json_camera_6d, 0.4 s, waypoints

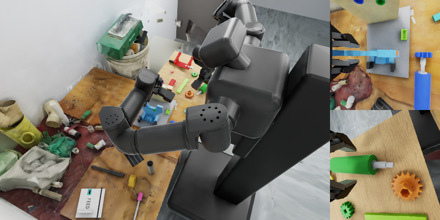R 277 -165 1372, 15 38 91, -72 -59 37, 67. L -108 -39 1097, -24 49 84, -37 76 -54, 29. Camera 1028, 0 -58 -82
{"right": {"position": [0.277, -0.165, 1.372], "rotation": [-0.677, 0.712, -0.186, -0.721, -0.589, 0.365], "gripper": 0.067}, "left": {"position": [-0.108, -0.039, 1.097], "rotation": [0.900, 0.436, 0.002, -0.365, 0.756, -0.543], "gripper": 0.029}}

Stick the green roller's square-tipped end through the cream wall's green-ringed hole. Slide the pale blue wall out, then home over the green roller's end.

{"right": {"position": [0.281, -0.159, 1.386], "rotation": [-0.677, 0.713, -0.185, -0.721, -0.589, 0.365], "gripper": 0.065}, "left": {"position": [-0.110, -0.034, 1.106], "rotation": [0.899, 0.437, 0.003, -0.366, 0.757, -0.541], "gripper": 0.027}}
